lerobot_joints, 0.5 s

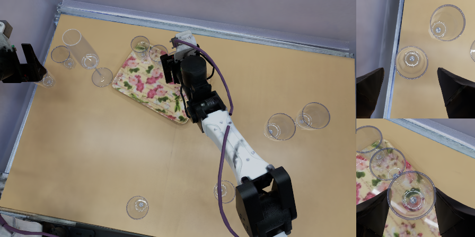R joints 32 140 110 10 3 0, 583 50 97, 81 46 -36, 49 -87 0, 63. L joints 24 111 88 -24 10 11, 470 489 119, 67 12 -73, 17 -99 0, 82. Camera 234 -11 757, 24 4 -97, 16 -99 0
{"right_j1.pos": 31.8, "right_j2.pos": 139.5, "right_j3.pos": 110.0, "right_j4.pos": 9.8, "right_j5.pos": 2.7, "right_j6.pos": 0.1, "right_grip.pos": 75, "left_j1.pos": 23.7, "left_j2.pos": 110.6, "left_j3.pos": 87.9, "left_j4.pos": -24.0, "left_j5.pos": 10.4, "left_j6.pos": 10.9, "left_grip.pos": 99}

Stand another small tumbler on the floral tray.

{"right_j1.pos": 31.8, "right_j2.pos": 141.9, "right_j3.pos": 108.8, "right_j4.pos": 14.6, "right_j5.pos": 2.6, "right_j6.pos": 0.3, "right_grip.pos": 54, "left_j1.pos": 23.7, "left_j2.pos": 110.6, "left_j3.pos": 87.9, "left_j4.pos": -24.0, "left_j5.pos": 10.4, "left_j6.pos": 10.9, "left_grip.pos": 100}
